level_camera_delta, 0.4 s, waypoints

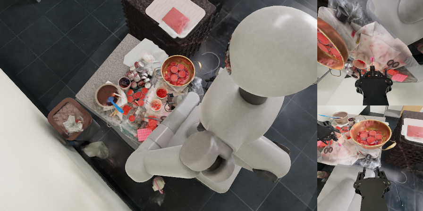R 281 1173 431, -74 62 28, 35 0 94, 42. L 60 1166 327, -28 93 24, 15 29 -94, 1. Camera 1243, 1 97 25, 100 -1 0

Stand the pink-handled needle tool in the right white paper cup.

L478476528512546525499
